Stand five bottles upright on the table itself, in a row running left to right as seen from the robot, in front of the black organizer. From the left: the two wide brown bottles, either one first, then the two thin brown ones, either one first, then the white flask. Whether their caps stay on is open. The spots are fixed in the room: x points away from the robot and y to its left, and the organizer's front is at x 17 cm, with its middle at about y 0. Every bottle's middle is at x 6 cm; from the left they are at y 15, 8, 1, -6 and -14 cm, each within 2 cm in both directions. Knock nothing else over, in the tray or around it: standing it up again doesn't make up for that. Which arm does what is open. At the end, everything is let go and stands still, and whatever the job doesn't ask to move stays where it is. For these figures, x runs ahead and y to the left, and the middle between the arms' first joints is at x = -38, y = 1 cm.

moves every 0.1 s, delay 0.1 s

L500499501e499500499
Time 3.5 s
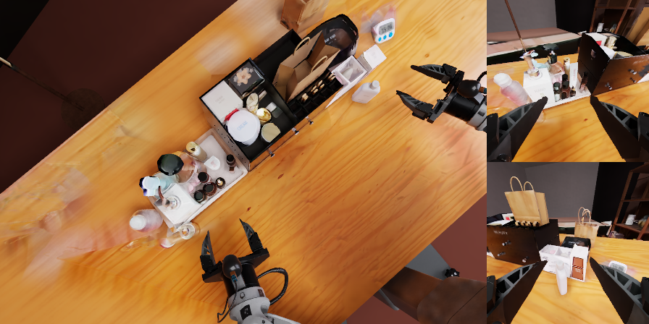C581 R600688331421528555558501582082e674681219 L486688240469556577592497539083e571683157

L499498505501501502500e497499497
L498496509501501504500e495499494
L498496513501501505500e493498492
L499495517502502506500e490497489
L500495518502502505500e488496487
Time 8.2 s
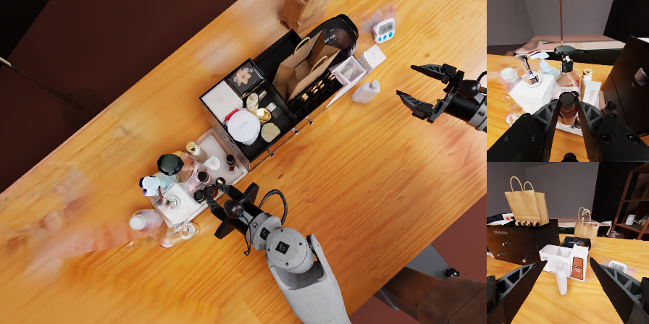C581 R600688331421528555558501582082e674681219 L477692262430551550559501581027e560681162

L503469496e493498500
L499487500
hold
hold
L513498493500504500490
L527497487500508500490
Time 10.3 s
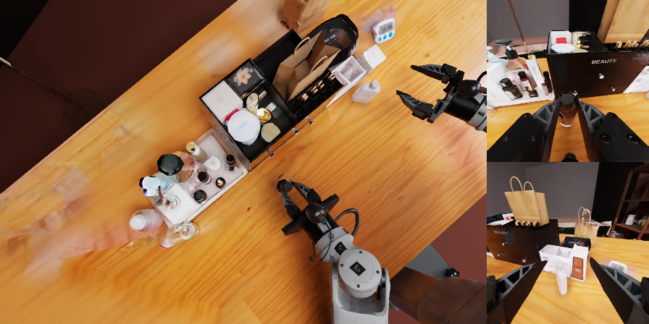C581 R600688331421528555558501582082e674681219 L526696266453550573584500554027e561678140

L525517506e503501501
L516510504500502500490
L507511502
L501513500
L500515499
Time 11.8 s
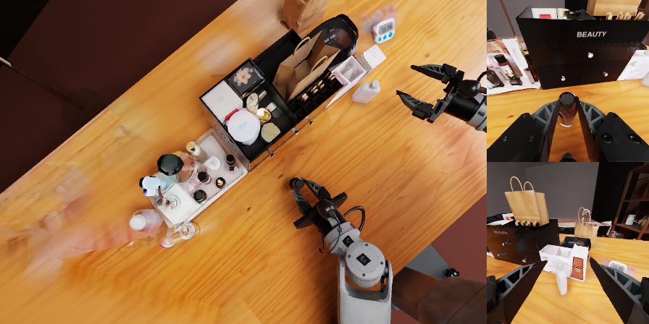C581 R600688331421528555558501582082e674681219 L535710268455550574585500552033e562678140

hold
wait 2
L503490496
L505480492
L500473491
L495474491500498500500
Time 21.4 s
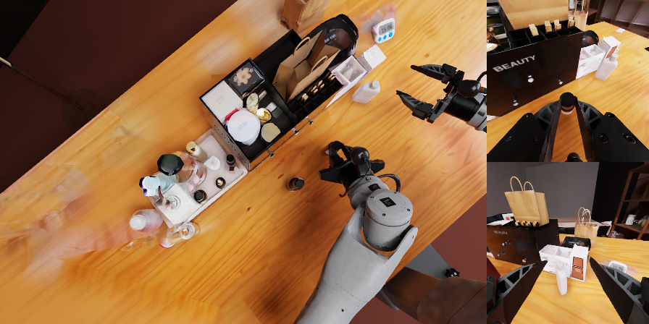C581 R600688331421528555558501582082e674681219 L559698291487571570598500518024e529661176

L509512500
L502514500
L500515499
L500513500
L499510500
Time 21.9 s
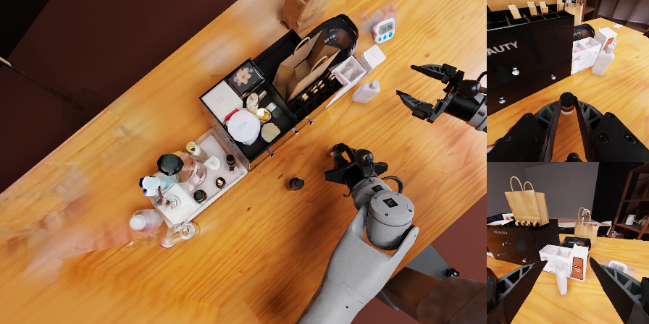C581 R600688331421528555558501582082e674681219 L563704290488571570599500516024e530663176

L500508500
L500507500
L500507500
L500507500
L500506500
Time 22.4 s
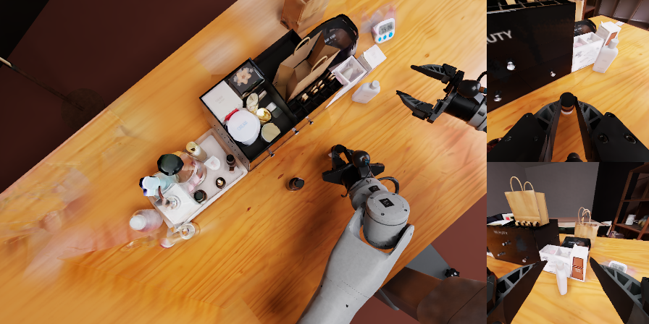C581 R600688331421528555558501582082e674681219 L563708290488571570599500516024e531663176

L500504500500500499515
L500502500500500499515
L499501500500500500512
hold
hold
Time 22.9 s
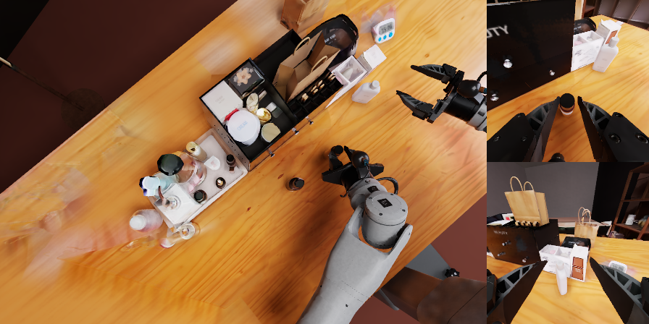C581 R600688331421528555558501582082e674681219 L563709290489571570599500516037e531663175

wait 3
L501489496
L501478493
L499471492
L494471492
L481477493
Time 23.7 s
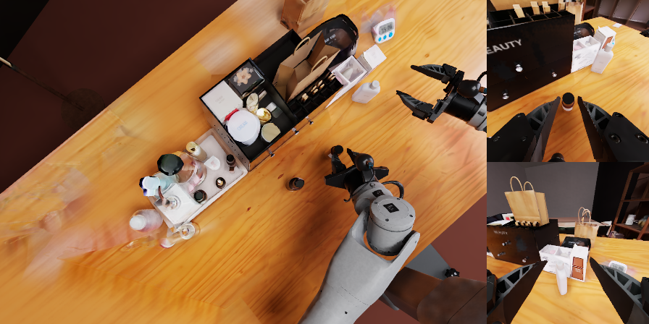C581 R600688331421528555558501582082e674681219 L562702287489571569599500516037e529662173

L470483493
L465487493
L465490493501500501487
L464493492501500501487
L462495491501499501493
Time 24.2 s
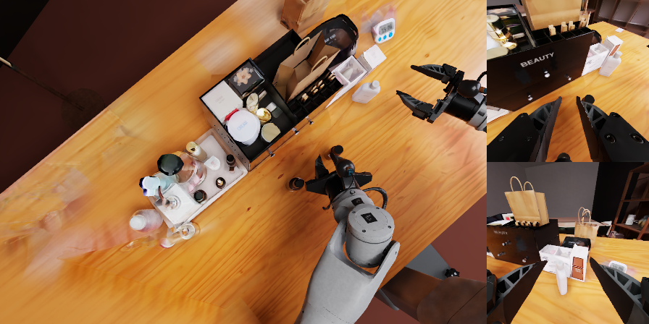C581 R600688331421528555558501582082e674681219 L548695283490571570599499515029e522656166

L475496495
L474498495
L470499494e490482486
L459499492e489480484
L474499495
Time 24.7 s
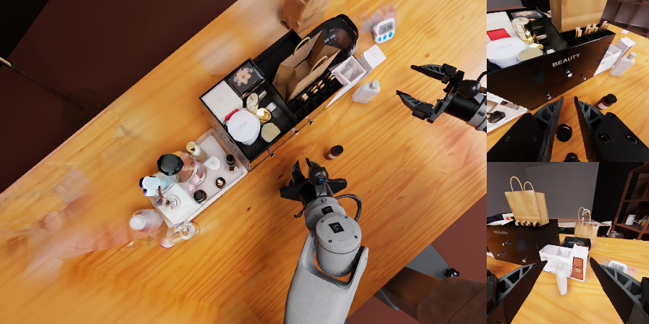C581 R600688331421528555558501582082e674681219 L534695280490570571599499516025e517649158

L475500495
L470500494
L459500492
L474499495
L475499495
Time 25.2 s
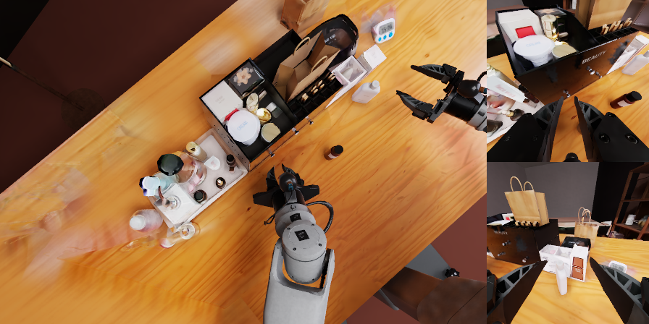C581 R600688331421528555558501582082e674681219 L519696277489570570599499516025e515643152

L470499494
L460500492
L474499495
R496508496499500498461 L475500496501500501500
R493515492499501497461 L472501496
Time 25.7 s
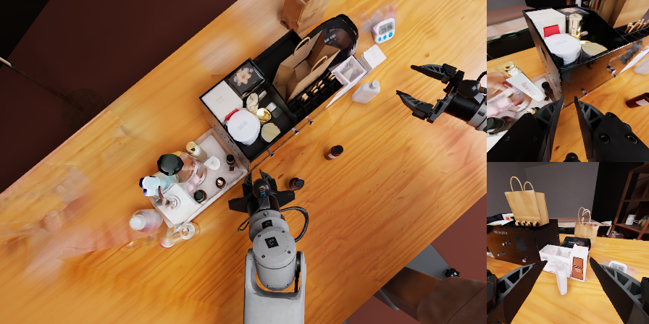C581 R600689331422528555558501582075e674681219 L506696274489570571599499516025e514639148

R491516490499501497476 L467502493
R493513492499500498494 L475501496501500501500
R493511497498498497500 L483504503503502501500
R494512500497496496500 L489508507504503500500
R494508502498496497500 L494508508504503500500
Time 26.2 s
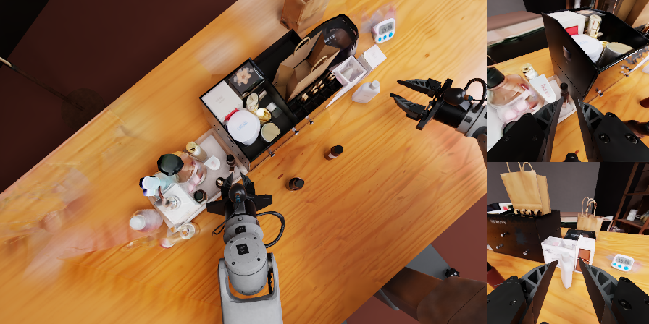C581 R597696328423534554557500582043e674681218 L493698273490567574599500513025e513637148

R495507502499497498500 L496506507503502500500
R496506501499498498500 L497506506502502500500
R497504501499498498500 L498505505
R496503501 L498504504502501500500
R496504502499498499500 L499502505503502500500
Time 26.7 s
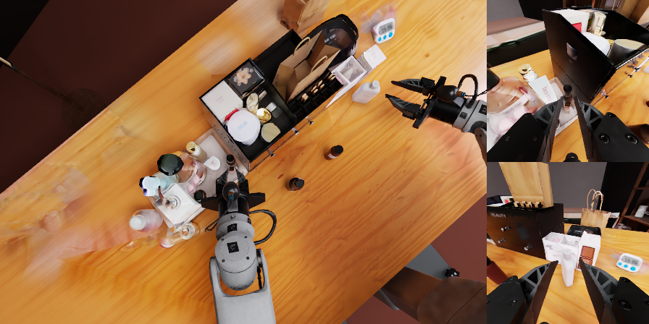C581 R595699329422538550554500584043e675681223 L491700276492563577600500510025e513639150

R497505501499498498500 L498505504
R498503501 L499504504501502500500
R498502500 L500501504
hold
L502499502
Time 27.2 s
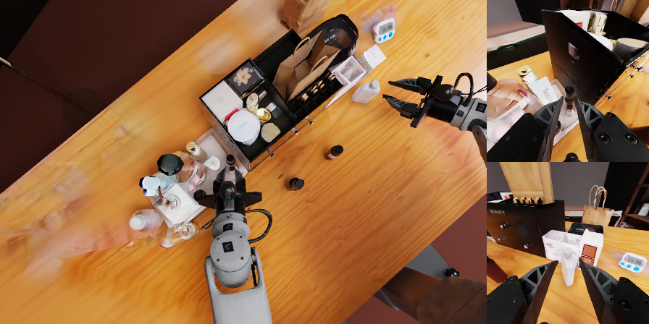C581 R594701330422540548552500585043e675681225 L490702277494562579600500507025e513639151

L502499501
L502499501
L502499501
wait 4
R489503506 L500506507
R478507512 L501511514
R477507512 L501513516
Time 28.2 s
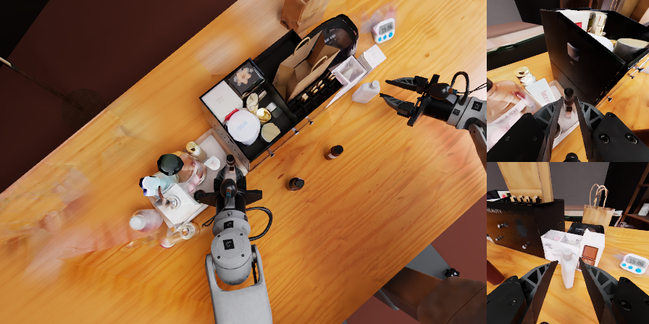C581 R591702331422540548552499585043e674682226 L490703279494561579600500507025e513640153

R482507509 L500512515
R489505506 L499509511
R492504504 L500507508
R496502502499499500460 L499503504500500500475
R498501500499499500460 L500502501500500500475
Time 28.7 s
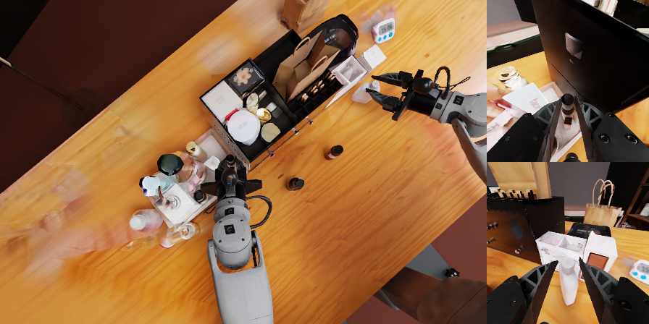C581 R584704335422540547552499586036e669682231 L490708285495561579600500507023e514643160

R500500500500500500472 L499501500500500500481
R500500500500500500480 L499501500500500500481
R500500500500500500481 L499501499500500500481
R500500500500500500481
R499493497 L498488499
R498485494 L497476500
R497475491 L495457502
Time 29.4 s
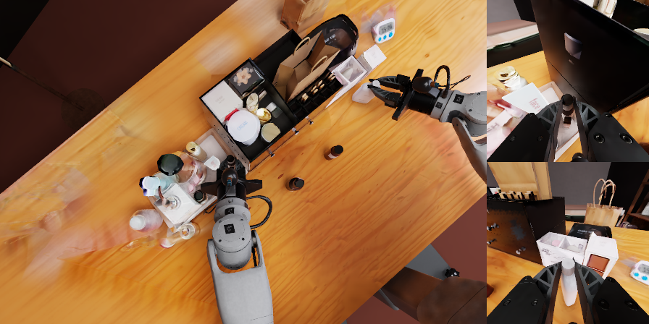C581 R584703335422541547551500586020e669682232 L490706285495562578600499507020e514643159

R497471489 L494448502
R498481493 L494456502
R499494497 L495471502
L498483500
L498485501
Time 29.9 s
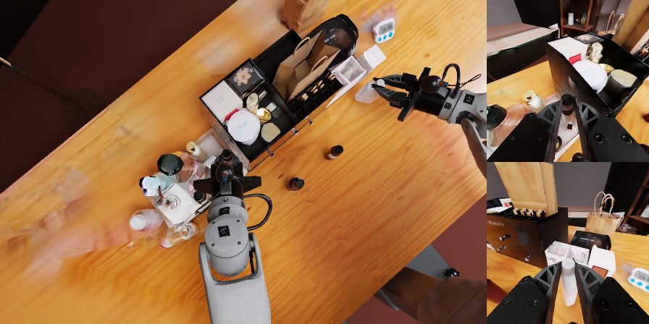C581 R583694332422540547551499586020e669682231 L489689285495562579600499507020e512637157

L498488501
L498489501
L499490500
L499491500
L498491500e501502500
